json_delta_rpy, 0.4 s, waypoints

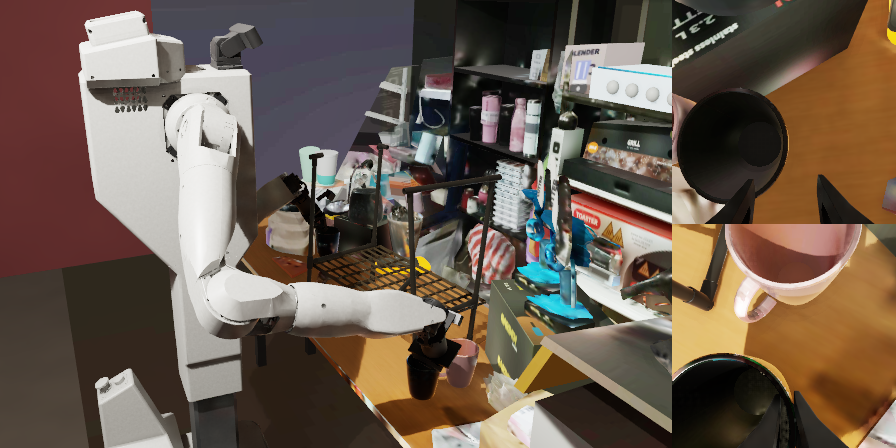R 446 -501 107, 38 34 -86, 53 -84 -10, 8. L 509 417 134, 57 4 -82, -8 -99 -10, 38. Camera -277 -1634 946, 36 87 -34, 93 -38 0

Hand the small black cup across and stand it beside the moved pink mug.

{"right": {"position": {"x": 12.2, "y": -7.1, "z": 6.0}, "rotation": {"roll": -0.2, "pitch": -0.2, "yaw": -0.8}, "grip": 0.00}, "left": {"position": {"x": 3.3, "y": -7.8, "z": 2.0}, "rotation": {"roll": 0.1, "pitch": -0.7, "yaw": -0.5}, "grip": 0.43}}
